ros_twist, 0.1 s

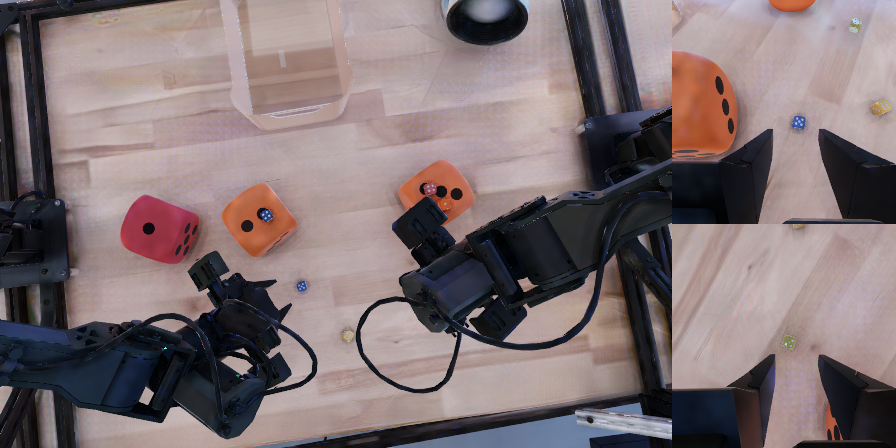R -133 -129 73, -13 22 -97, 86 52 0, 33. L -131 93 66, 27 -58 -76, -91 -41 -1, 33. Camera -97 -2 703, 9 0 -100, -14 -99 -1

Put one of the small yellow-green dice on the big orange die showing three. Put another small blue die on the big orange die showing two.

right_twist: {linear: {x: -0.012, y: 0.002, z: -0.027}, angular: {x: 0.00, y: 0.00, z: 0.19}}
right_gripper: {position: 0.034}
left_twist: {linear: {x: -0.016, y: -0.014, z: -0.013}, angular: {x: -0.16, y: 0.01, z: -0.05}}
left_gripper: {position: 0.034}
